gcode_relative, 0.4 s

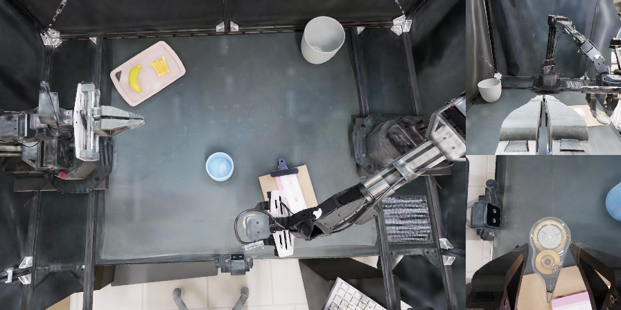R -207 -53 116, -2 55 -83, 100 5 1, 46. L 12 192 341, 4 -100 -2, -100 -4 3, 0. Camera -175 12 897, 19 -1 -98, -4 -100 0

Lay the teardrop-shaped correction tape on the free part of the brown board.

T1 G91 G1 X-12.6 Y-42.3 Z-13.4 A-0.8 B-0.3 C3.3 S40.3
